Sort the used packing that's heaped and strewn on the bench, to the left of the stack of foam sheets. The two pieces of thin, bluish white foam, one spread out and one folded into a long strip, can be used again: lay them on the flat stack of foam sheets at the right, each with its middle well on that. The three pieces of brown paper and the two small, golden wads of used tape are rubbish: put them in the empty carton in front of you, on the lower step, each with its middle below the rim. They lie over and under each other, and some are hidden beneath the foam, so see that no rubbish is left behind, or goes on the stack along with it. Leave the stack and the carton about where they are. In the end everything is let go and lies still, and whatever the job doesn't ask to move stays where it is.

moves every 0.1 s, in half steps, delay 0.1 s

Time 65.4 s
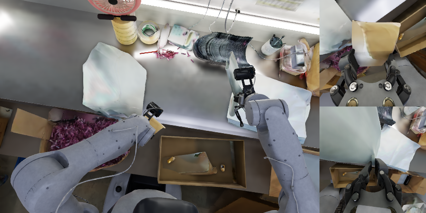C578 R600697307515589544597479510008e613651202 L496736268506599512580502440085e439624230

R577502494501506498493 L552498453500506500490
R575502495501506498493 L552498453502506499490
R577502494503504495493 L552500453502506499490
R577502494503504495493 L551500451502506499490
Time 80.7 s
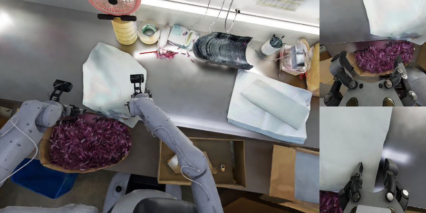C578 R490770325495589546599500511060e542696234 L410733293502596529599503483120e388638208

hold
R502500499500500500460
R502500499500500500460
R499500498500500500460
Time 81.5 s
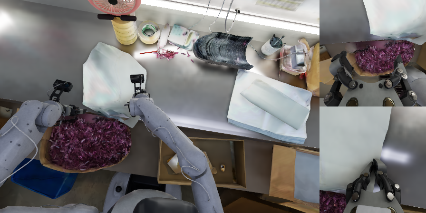C578 R490770324495589546599500511000e542696235 L410733293502596529599503483120e388638208

hold
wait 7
R499468488494506500540
R498434478488514501540
R486440464488514501540
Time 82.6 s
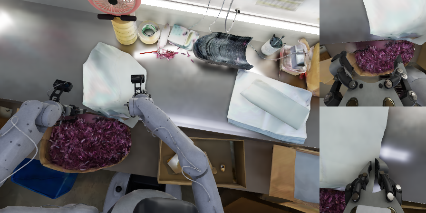C578 R491766322497590543600500507019e543694235 L410733293502596529599503483120e388638208

R480468456490512501540
R476490450490508503536
R485494473496502501522
R490500480496502501508
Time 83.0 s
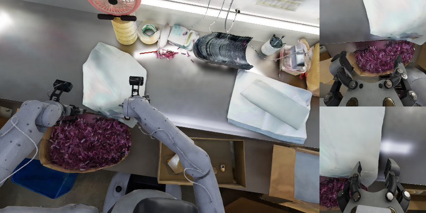C578 R488761314500593537600501499073e543690236 L410733293502596529599503483120e388638208

R492502477496504501500
R489502474496504501500
R490502480496504501500
R494502485
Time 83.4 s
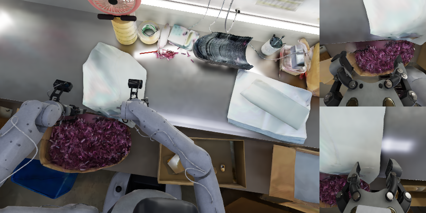C578 R487761309500594534600502496077e544689236 L410733293502596529599503483120e388638208

R497500488499502498500
R502498491
R497498490499502498500
R497498490
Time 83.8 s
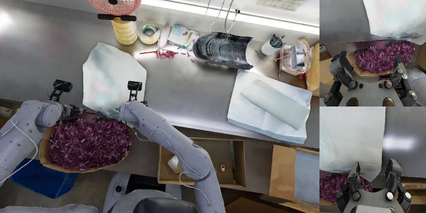C578 R486762306500595532600502493077e543683236 L410733293502596529599503483120e388638208

R499498496
hold
hold
hold
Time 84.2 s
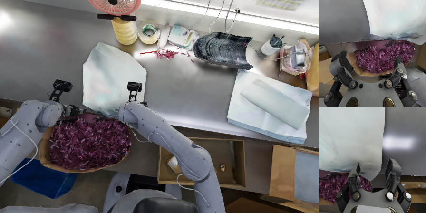C578 R486761306501595532600501493077e542681235 L410733293502596529599503483120e388638208

R498506499
R498512499
R498512499
R498514499
R498514499
R499514498
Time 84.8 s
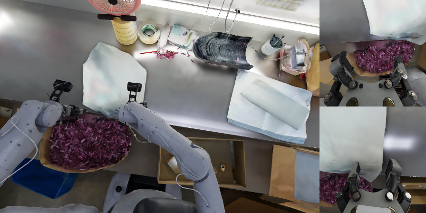C578 R485763306501595532600501493077e542682235 L410733293502596529599503483120e388638208

R499514498
R500514500e491500498
R500512500e491498498
R503508503
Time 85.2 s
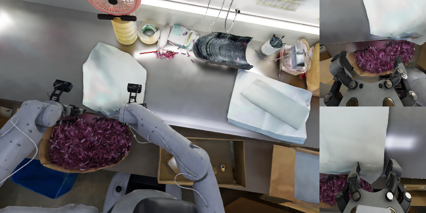C578 R485766305501595532600502493077e541683235 L410733293502596529599503483120e388638208

R501512502
R498512501
R498514499
R499514498
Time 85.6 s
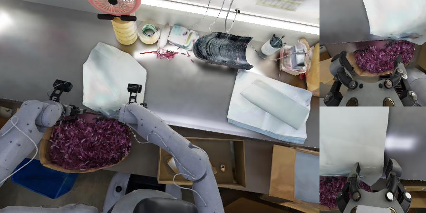C578 R485768306501595532600501493077e541684235 L410733293502596529599503483120e388638208

R499514498
R500514500
R500514500
R499512498
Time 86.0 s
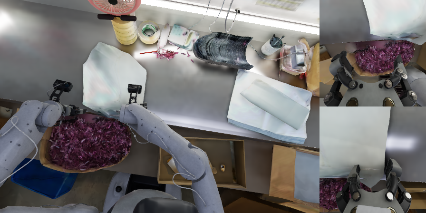C578 R485770306501595532600501493077e540686235 L410733293502596529599503483120e388638208

R499514498
R500516500
R500500500
R500500500500500500500
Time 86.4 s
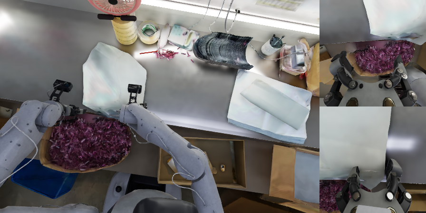C578 R485771306501594533600501493078e540686235 L410733293502596529599503483120e388638208

R501504502
hold
hold
hold
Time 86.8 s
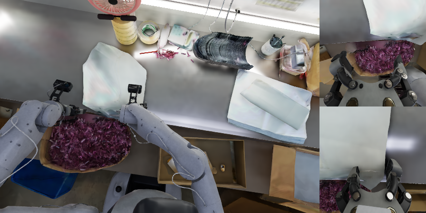C578 R485771306501594534600501493078e540686235 L410733293502596529599503483120e388638208

R499502498500500500460
R500502500500500500460
R497504497498500501460
R498502494496500501460
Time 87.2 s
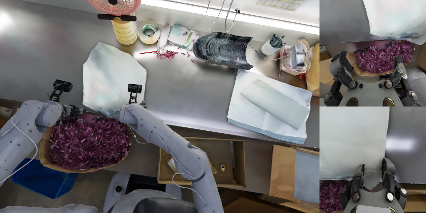C578 R486770307502594534600501493041e540686235 L410733293502596529599503483120e388638208

R498500494498500501465
R499502496498498501481
hold
hold
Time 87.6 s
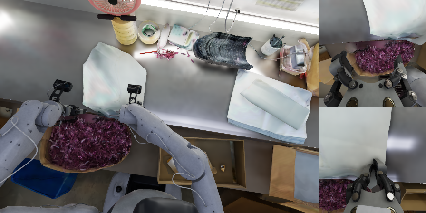C578 R485771306501594533600501493000e540686235 L410733293502596529599503483120e388638208

hold
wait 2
R501502502
hold
hold
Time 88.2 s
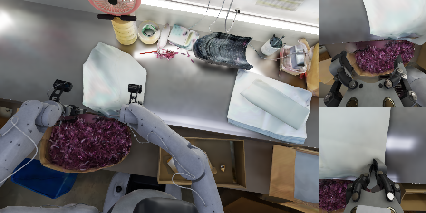C578 R486771306501594533600501493000e540686235 L410733293502596529599503483120e388638208

R500500500
hold
hold
hold
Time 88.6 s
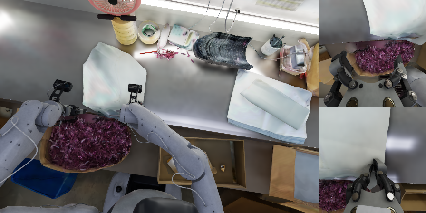C578 R486771307501594533600501493000e540685235 L410733293502596529599503483120e388638208

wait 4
R502466475500514500540
R504432451500530500540
R510440454503524495540e472380474
R516462460504520493531e475410476
R516482467504514493518e485442481
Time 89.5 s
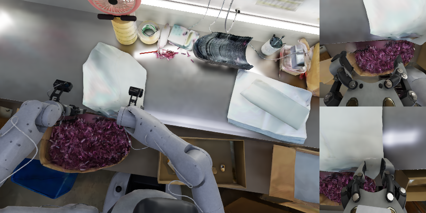C578 R485764298503595530598503479047e538673233 L410733293502596529599503483120e388638208

R510494477504506493508
R503500481
R500500484502502499500
R498498484500504500500
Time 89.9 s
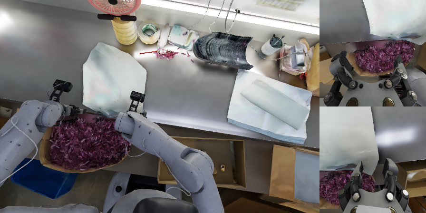C578 R487763293508595532597500474059e537666231 L410733293502596529599503483120e388638208

R498498484
R501498487502504499500
R501500487
R498498492
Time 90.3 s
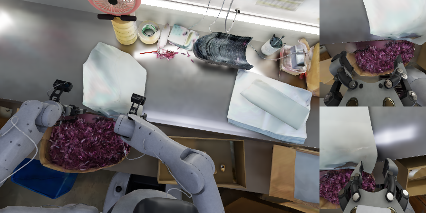C578 R488764290509595531596501471060e537664230 L410733293502596529599503483120e388638208

R498498499
R496498501
R496498501
R496498499
R496498499
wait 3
R500506500
R500512500
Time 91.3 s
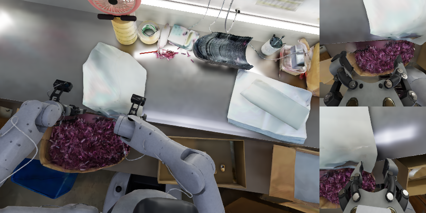C578 R487763289509595531596501471060e537664230 L410733293502596529599503483120e388638208

R500510500
R500512500
R501514502
R502512499
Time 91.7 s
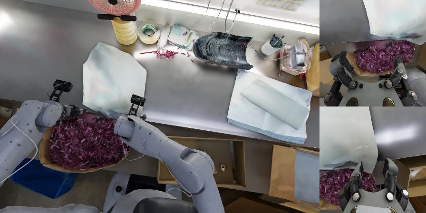C578 R487765289508595531596501471060e537665231 L410733293502596529599503483120e388638208

R502512501
R502516501
R502514499
R502512499
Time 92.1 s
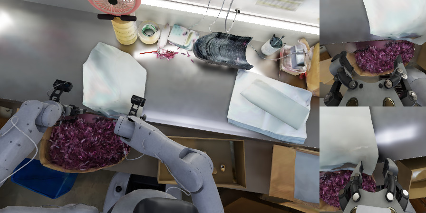C578 R487768289508595531596501471060e536667231 L410733293502596529599503483120e388638208

R502514501
R502512501
R502512501
R502514501
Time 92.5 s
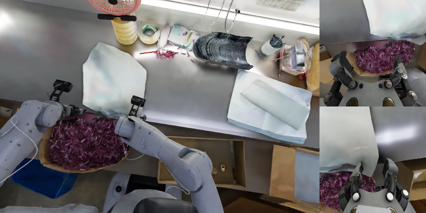C578 R487770289508595531596501471060e536668231 L410733293502596529599503483120e388638208

R502512499
R500500500
R500500500
hold
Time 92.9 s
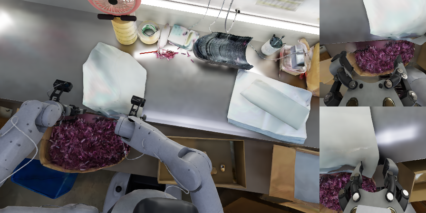C578 R487771290509594532596501471060e536669231 L410733293502596529599503483120e388638208

hold
hold
hold
R500502500500500500460
R500504500500500500460
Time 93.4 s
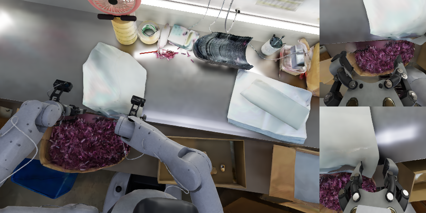C578 R487771290509594532596501471054e536669231 L410733293502596529599503483120e388638208

R500504500500500500460
R499504498500500500471
R499504498500500500484
hold
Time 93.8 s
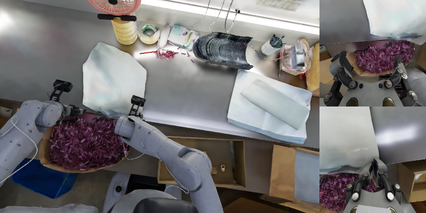C578 R487771290509594532596501471001e536669231 L410733293502596529599503483120e388638208

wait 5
R499500498
hold
R500500500
hold
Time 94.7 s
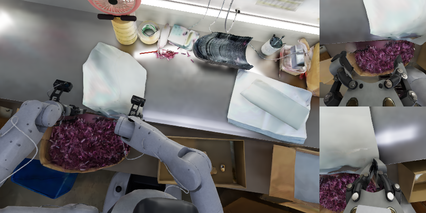C578 R487771290509594532596501471000e536668231 L410733293502596529599503483120e388638208

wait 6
R492472502504486499540
R483442507506474500540
R476430517508470500540
R473438522510470499540
R457462524510468499535
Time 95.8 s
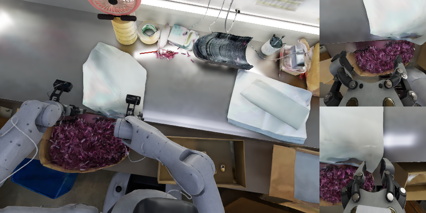C578 R483762292503593536599502488048e536663230 L410733293502596529599503483120e388638208

R447480526510468499521
R441496526507472502508
R445504521505478503500
R455508516502484501500
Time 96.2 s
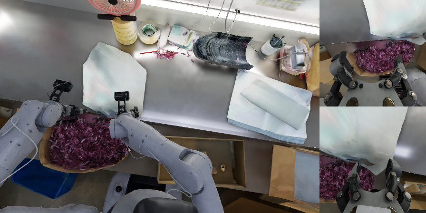C578 R473758298495591542599500511076e535666231 L410733293502596529599503483120e388638208

R473506507501492502500
R474506505499494504500
R476500512502490501500
R478502510501492502500
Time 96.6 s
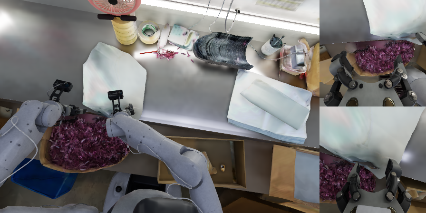C578 R467759300491590543598500520077e535675232 L410733293502596529599503483120e388638208

R481504505501494502500
R481502505501494502500
R483502505501494502500
R483502505501496502500
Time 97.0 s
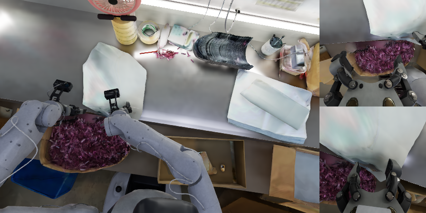C578 R463759302489589543597500525077e535682233 L410733293502596529599503483120e388638208

R485502506501494502500
R485502500
R494500502
hold
